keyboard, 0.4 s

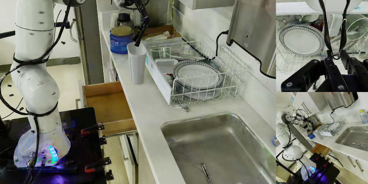R 45 476 1292, 45 89 10, -23 1 97, 24. Camera 848, 0 60 80, 100 0 0

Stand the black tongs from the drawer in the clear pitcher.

> a6 f38 s1 i1 l3 x24
